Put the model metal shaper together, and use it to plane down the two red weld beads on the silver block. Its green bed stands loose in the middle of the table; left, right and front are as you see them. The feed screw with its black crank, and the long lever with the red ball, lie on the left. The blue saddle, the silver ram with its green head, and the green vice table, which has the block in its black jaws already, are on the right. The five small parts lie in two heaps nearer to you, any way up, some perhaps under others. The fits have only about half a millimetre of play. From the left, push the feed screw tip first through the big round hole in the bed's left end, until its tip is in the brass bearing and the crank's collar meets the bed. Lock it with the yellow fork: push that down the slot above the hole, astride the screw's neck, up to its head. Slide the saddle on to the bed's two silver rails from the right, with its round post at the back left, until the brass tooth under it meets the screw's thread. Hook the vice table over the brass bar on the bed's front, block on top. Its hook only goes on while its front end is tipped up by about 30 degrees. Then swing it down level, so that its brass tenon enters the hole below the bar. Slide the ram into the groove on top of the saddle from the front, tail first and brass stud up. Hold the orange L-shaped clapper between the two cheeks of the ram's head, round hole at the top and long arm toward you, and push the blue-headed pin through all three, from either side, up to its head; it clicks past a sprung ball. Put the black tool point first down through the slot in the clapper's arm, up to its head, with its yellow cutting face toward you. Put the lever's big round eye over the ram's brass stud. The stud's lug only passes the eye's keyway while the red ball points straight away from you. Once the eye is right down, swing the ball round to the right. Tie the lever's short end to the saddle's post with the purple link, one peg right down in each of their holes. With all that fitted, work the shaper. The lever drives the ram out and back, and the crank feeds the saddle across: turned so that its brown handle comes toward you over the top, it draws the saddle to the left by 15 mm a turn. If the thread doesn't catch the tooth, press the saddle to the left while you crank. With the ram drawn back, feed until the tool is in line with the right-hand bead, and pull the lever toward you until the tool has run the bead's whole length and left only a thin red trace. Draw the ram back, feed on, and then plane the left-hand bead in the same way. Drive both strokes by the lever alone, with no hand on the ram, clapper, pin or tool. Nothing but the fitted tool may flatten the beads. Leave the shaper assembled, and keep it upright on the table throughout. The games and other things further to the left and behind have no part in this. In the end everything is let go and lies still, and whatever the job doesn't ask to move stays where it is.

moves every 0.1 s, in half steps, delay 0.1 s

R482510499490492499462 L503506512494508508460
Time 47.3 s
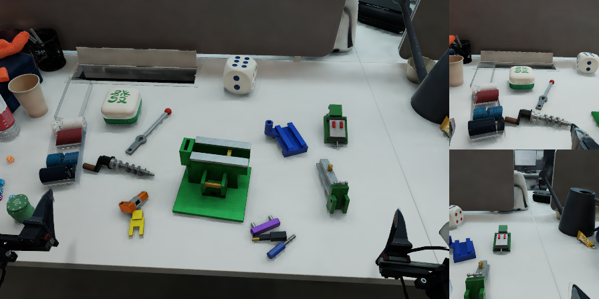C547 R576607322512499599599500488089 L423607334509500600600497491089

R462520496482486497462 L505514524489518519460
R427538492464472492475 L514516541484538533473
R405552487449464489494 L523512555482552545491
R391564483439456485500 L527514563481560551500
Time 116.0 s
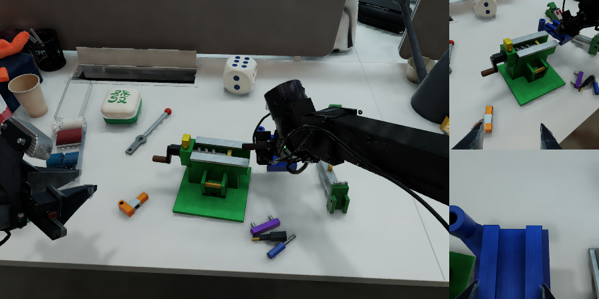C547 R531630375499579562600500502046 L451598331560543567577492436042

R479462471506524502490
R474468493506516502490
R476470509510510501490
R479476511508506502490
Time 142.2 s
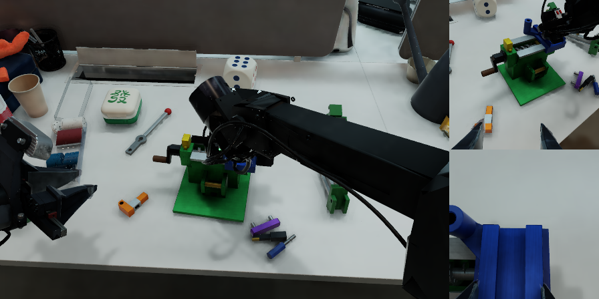C547 R510623369508578562599501485046 L451598331560543567577492436043

R470500504
R472500503498498504490
R470498504
R476500503500500504490
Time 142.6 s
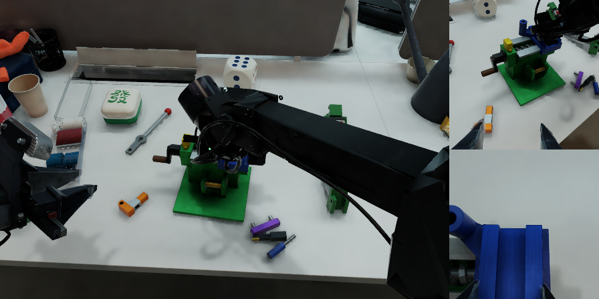C547 R506623370509578562599501485046 L451598331560543567577492436043

R484498501500500502490
R488498501500502500490
R494498498
R496498498
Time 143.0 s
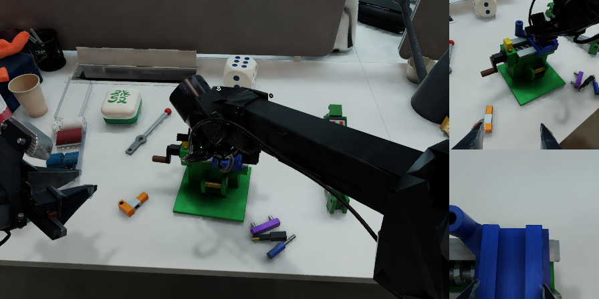C547 R504623370509578562599501484046 L451598331560543567577492436043

hold
hold
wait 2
R498500500500500500514
R498500500500500502514
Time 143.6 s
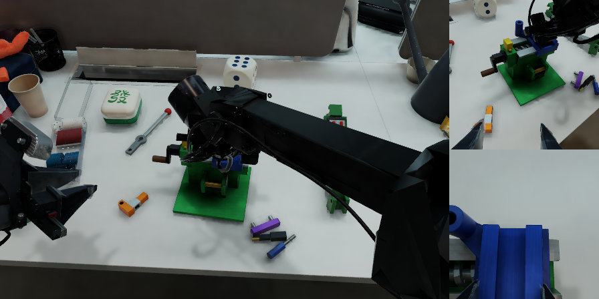C547 R504623370510578562599501483046 L451598331560543567577492436043

R498500498500500502512
R506508494
R508508494
R506506496
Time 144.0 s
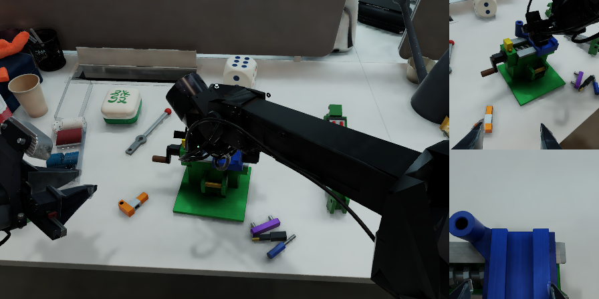C547 R503622370509577563599503483058 L451598331560543567577492436043

R506504496
R504504496
R504502498
R501484484
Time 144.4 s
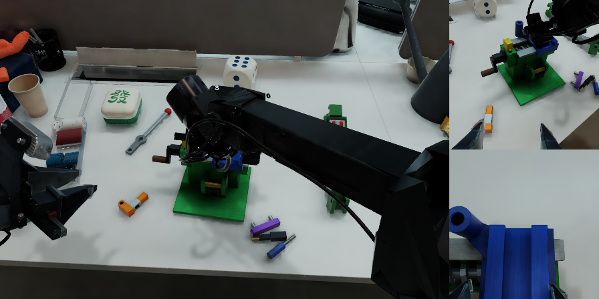C547 R503622370509578562599502483058 L451598331560543567577492436043

R499466472
R511458473502500498522
R523464485506500496522
R567486517512500493512
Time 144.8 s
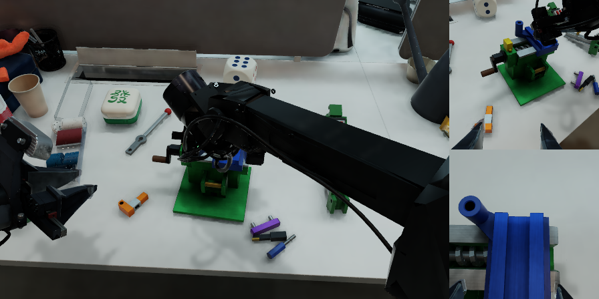C547 R503617365508578562599502485073 L451598331560543567577492436043

R598504543516498493500
R620514568522496495500
R618518572524492497500
R614528574526490499500
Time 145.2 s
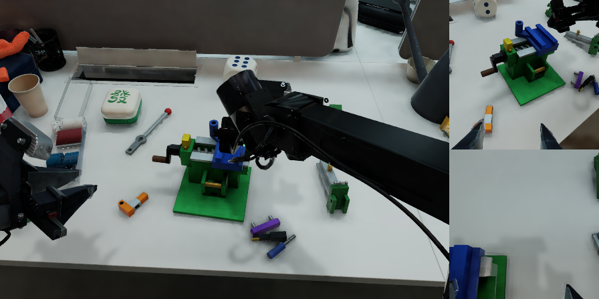C547 R523619372511573568599500484080 L451598331560543567577492436043

R612534572526490497500
R610540573526490497500
R608542573526490497500
R604552569524490497500
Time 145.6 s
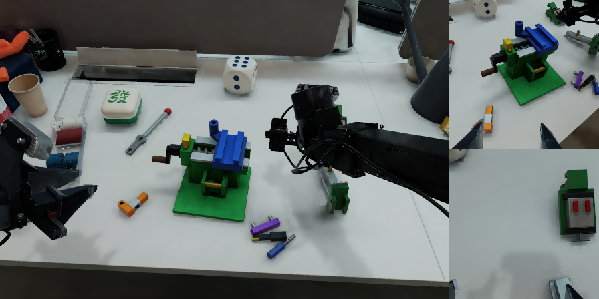C547 R544626382509564576599501487080 L451598331560543567577492436043

R597558563522490497500
R577548552520492497500
R558538543518492497500
R538524532514494497500
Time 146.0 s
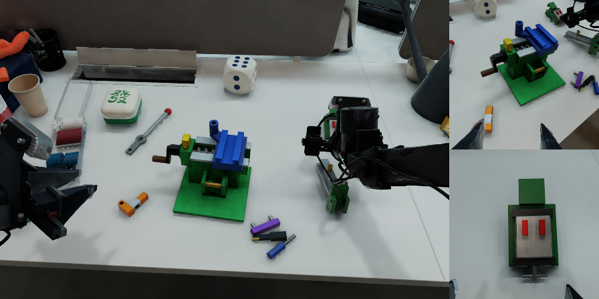C547 R564638393508555583599501490080 L451598331560543567577492436043

R523518523510494497500
R513508513506496498500
R504500510
R498498506
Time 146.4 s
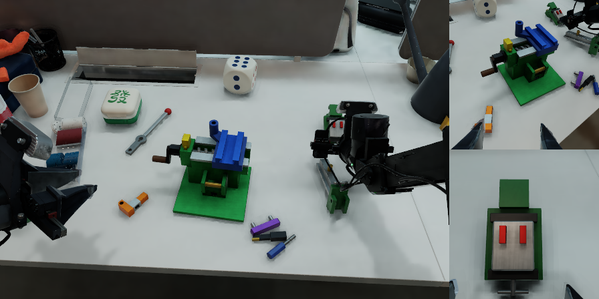C547 R570642396506551586600500492080 L451598331560543567577492436043

R498498506
R498498506
R498500506
hold
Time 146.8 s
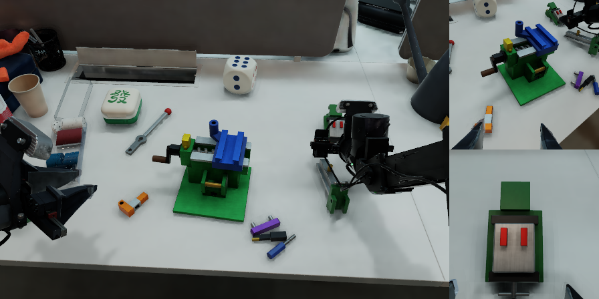C547 R570642397506550586600500493080 L451598331560543567577492436043

hold
hold
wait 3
R503510516
R504516530
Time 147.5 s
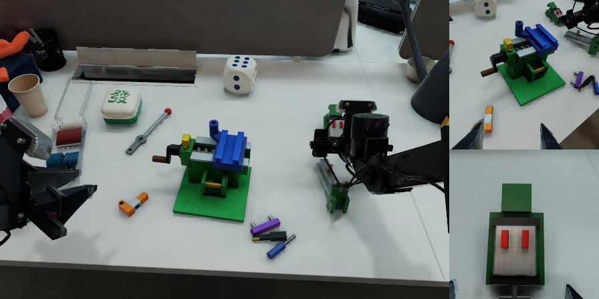C547 R569642398506550587600500493080 L451598331560543567577492436043

R506520532
R503518526
R503512514
R501510510
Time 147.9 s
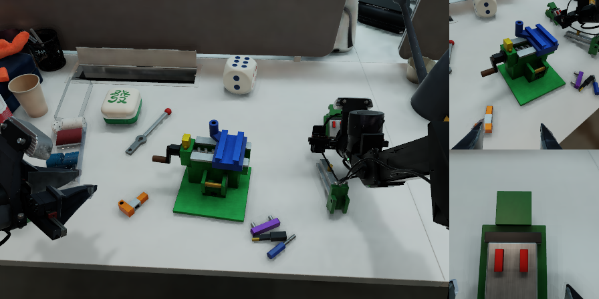C547 R570645404506549587600500493080 L451598331560543567577492436043

R503508512
R503512512
R503514510500500500500
R501512510
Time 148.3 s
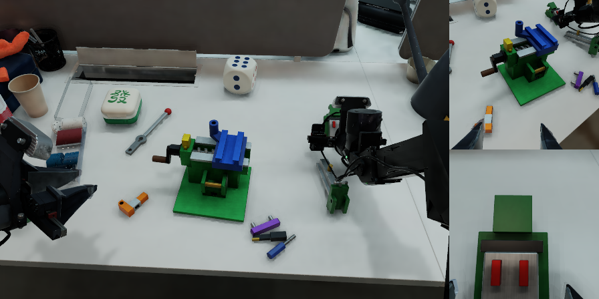C547 R570646406506549587600500493080 L451598331560543567577492436043

R503508512
R503502510
R502502504500500500460
R500502500498500500460
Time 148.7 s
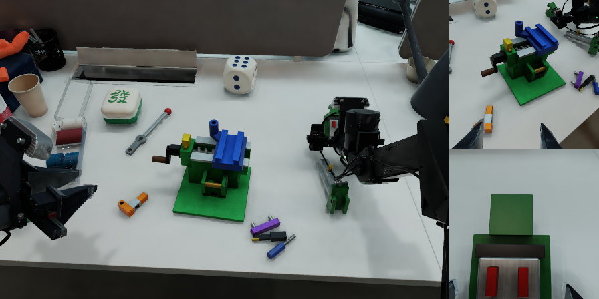C547 R570648408505549587600500494073 L451598331560543567577492436043

R500500500498500500460
R500500500498500500460
R500502500500500500460
R500502500500500500460
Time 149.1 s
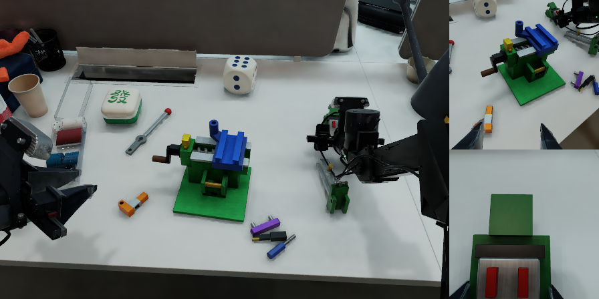C547 R570648408505549587600500494056 L451598331560543567577492436043

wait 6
R500476500
R500454500
R493430484498500500490
R485408475500500500490
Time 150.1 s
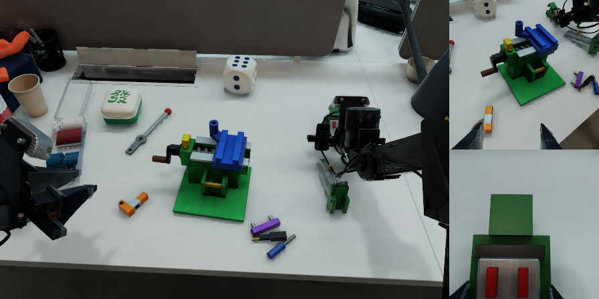C547 R570646407505552585600500494056 L451598331560543567577492436043

R469390445496502502490
R458388418490502503490
R451392400484504503490
R453394398484504503490
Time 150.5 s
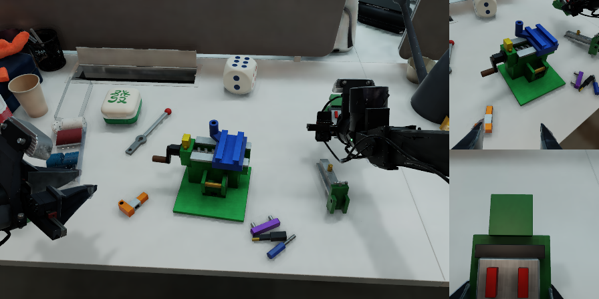C547 R564628395504557582600500495056 L451598331560543567577492436043

R455402392480506503490
R454406390478508503490
R448410388474508503490
R446410387472508503490
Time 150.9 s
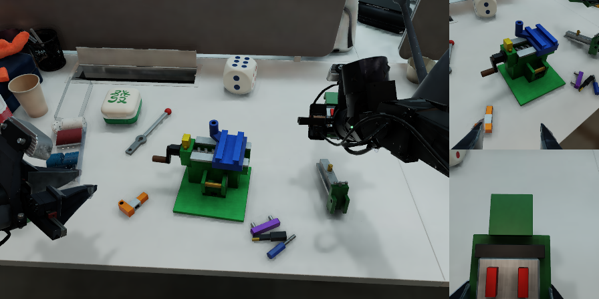C547 R555613378504567574600501494056 L451598331560543567577492436043

R438424383466508504490
R432438379462510504490
R416472388456510502490
R403498399450512503490
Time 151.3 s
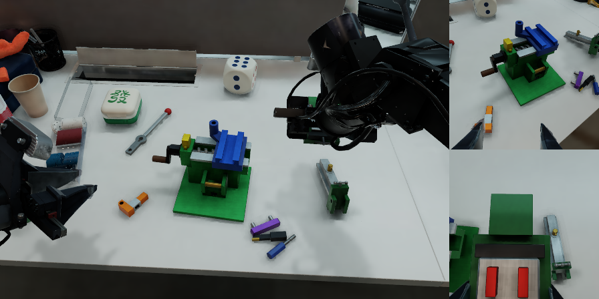C547 R538596355502582557600503492056 L451598331560543567577492436043

R392542425450512503490
R389562446454510502490
R390578471462510502490
R393584483468508502490
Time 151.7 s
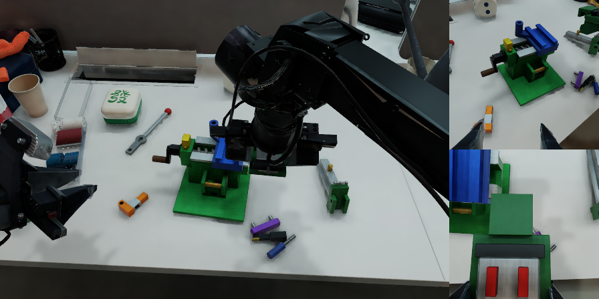C547 R516604343502596529599501488056 L451598331560543567577492436043

R406580493474508503490
R416574496480506503490
R440554505486506501490
R458540510490504499490
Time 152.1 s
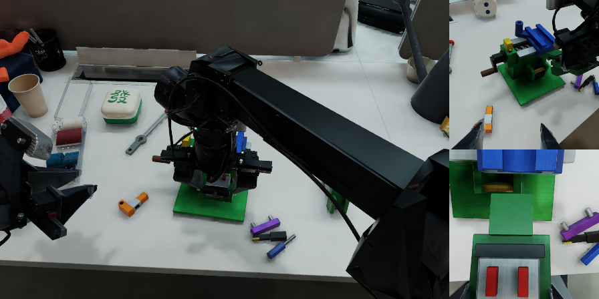C547 R497621342501599513599501485056 L451598331560543567577492436043

R485522519494502498490
R503512528
R513504525
R513500519
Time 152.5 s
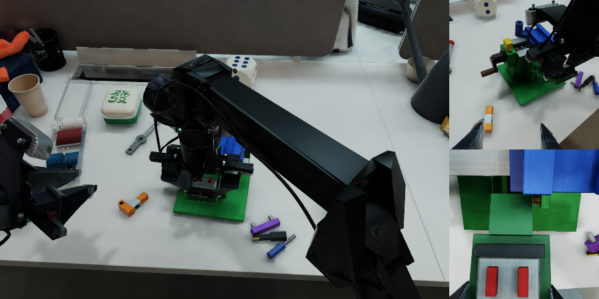C547 R492626346500600509599501484056 L451598331560543567577492436043

R508496506
R506496500
R506494498
R506494498
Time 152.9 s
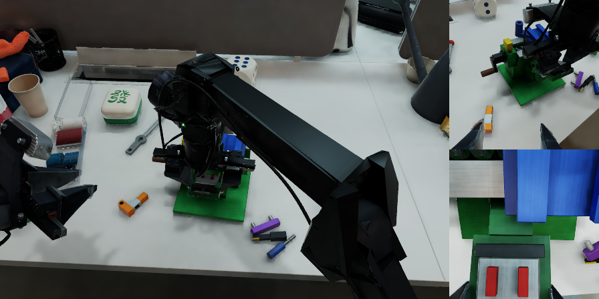C547 R493627349500600509599501483056 L451598331560543567577492436043

R506494498
R506494498
R506494498
R506494498
R506494500
R502494500
R500496500
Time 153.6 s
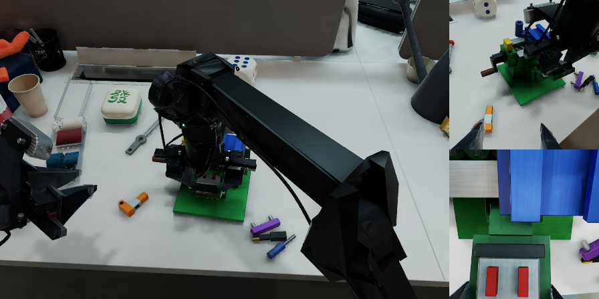C547 R494627349502600509599500483056 L451598331560543567577492436043

hold
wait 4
R500510502
R500522504
R498530502
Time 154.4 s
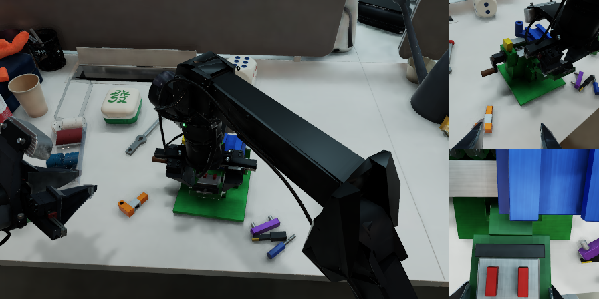C547 R494627349502600509599500483056 L451598331560543567577492436043

R498528496
R496522494506500502490
R496520492510500501490
R496520494520500499490
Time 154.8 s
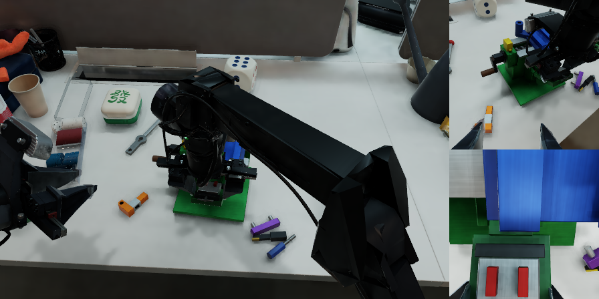C547 R494632348502599511599500484056 L451598331560543567577492436043

R496518494528502497490
R496518496532502496490
R496518498532502496490
R496518498532504496490
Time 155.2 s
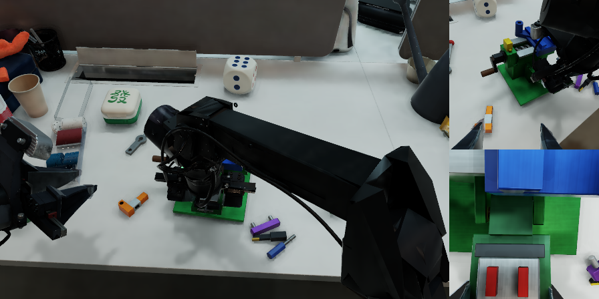C547 R494635347504596528599500485056 L451598331560543567577492436043

R496518500532504496490
R498516500526502497490
R500514502522502495490
R500512502518502497490
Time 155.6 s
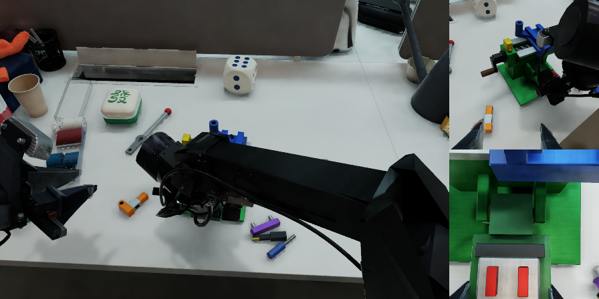C547 R494638346506590544599500485056 L451598331560543567577492436043

R500512502520502497490
R500512502520502497490
R500512502520502497490
R500510502512502499490
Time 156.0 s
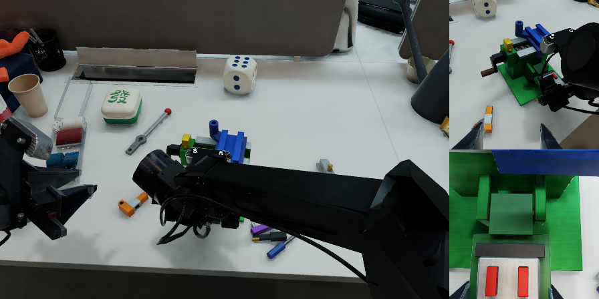C547 R494639346508583555599500485056 L451598331560543567577492436043

R500506502506502500490
R500506502
R500504502
R500504502
R500504502
R500504502
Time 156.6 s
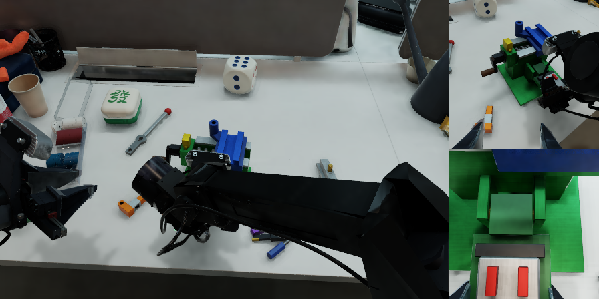C547 R494640346508581558599501484056 L451598331560543567577492436043

R500504502
R500504502
hold
hold
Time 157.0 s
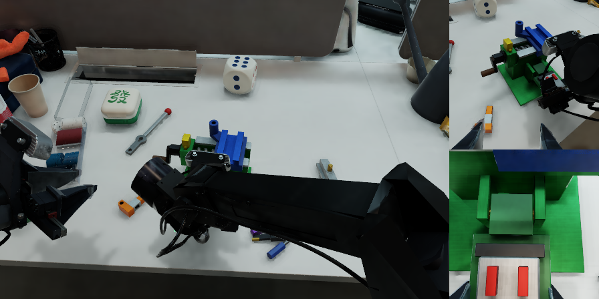C547 R494640346509581558599501484056 L451598331560543567577492436043

hold
hold
R500502500500500500514
R498502500500500500514
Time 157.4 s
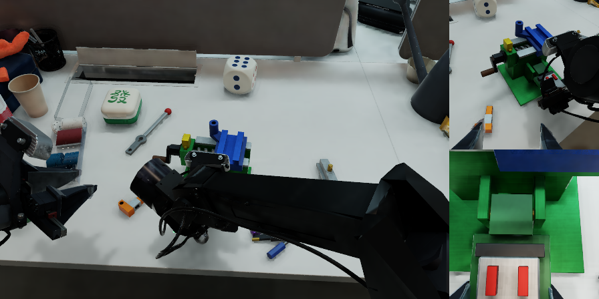C547 R494640346509580559599500484056 L451598331560543567577492436043

R498502500498500502512
R502502494
R502502494
R502502494
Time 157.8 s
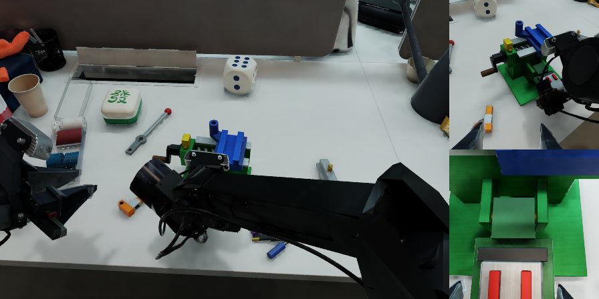C547 R493640347509579560599501483068 L451598331560543567577492436043

R502500496
hold
hold
R497478486
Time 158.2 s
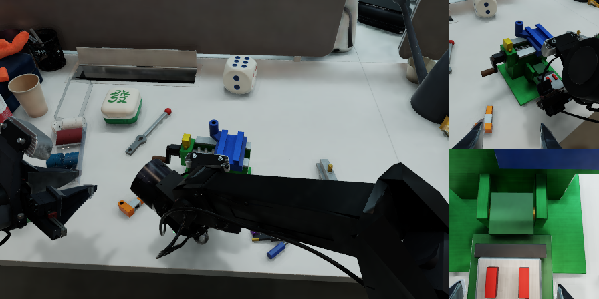C547 R494640346509581559599501484068 L451598331560543567577492436043

R497460472
R508448470500498500490
R521446477500498500490
R570456498494496498494
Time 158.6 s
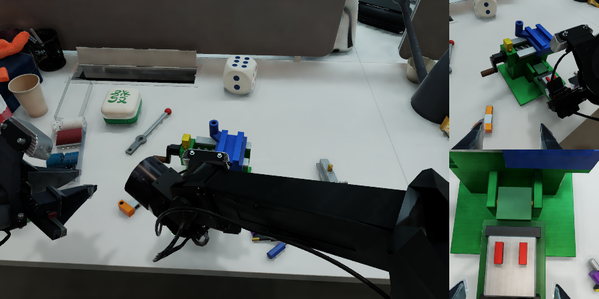C547 R494633342508581558599501485062 L451598331560543567577492436043

R609466513488492497500
R635474525486490497500
R637480525486486499500
R635494525484482501500
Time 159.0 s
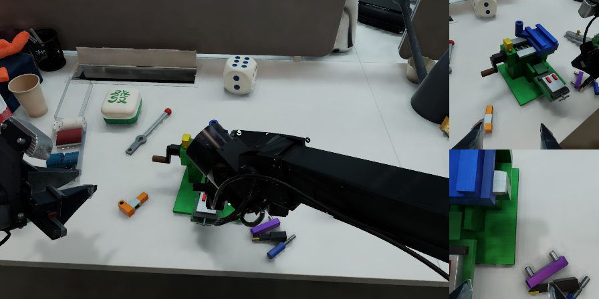C547 R516626344507585553599500487059 L451598331560543567577492436043

R636500527484482501500
R630512528484482501500
R625520526486480501500
R599524521488482501500
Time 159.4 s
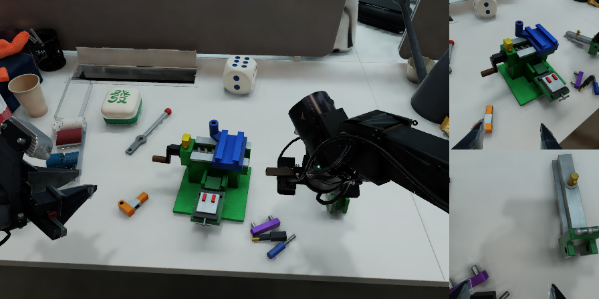C547 R543626349503590543600500493059 L451598331560543567577492436043

R577522518492484500500
R547520514494486500500
R535516512496490500500
R514510507498494502500
